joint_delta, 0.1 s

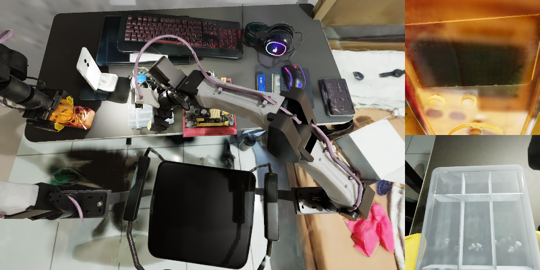R joints 55 155 133 -29 -30 -31, 295 180 23, -11 73 -67, 99 14 -2, 92. L joints 15 102 63 -52 0 -65, 290 476 26, -1 -1 -100, 99 -17 -1, 74. Camera 56 5 547, 29 -2 -96, -1 -100 1

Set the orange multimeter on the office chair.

R500479494485500500460 L497478507475495506459
